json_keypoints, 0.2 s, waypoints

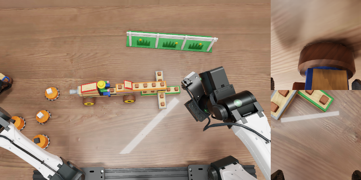R 234 -168 167, 34 12 -93, 59 -80 11, 58. L 375 565 39, 38 -32 -87, 60 80 -3, 69. Camera 20 38 903, 33 -1 -94, -2 -100 0
{"right": {"points": [193.5, -182.3, 278.7, 210.8, -136.8, 162.3, 256.7, -199.2, 170.9]}, "left": {"points": [329.0, 603.9, 143.0, 401.2, 601.2, 37.4, 348.0, 529.7, 40.5]}}

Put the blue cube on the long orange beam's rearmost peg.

{"right": {"points": [193.8, -182.2, 278.8, 211.1, -136.7, 162.5, 256.9, -198.8, 170.9]}, "left": {"points": [317.8, 608.9, 188.2, 394.5, 612.2, 85.8, 337.7, 543.7, 79.8]}}
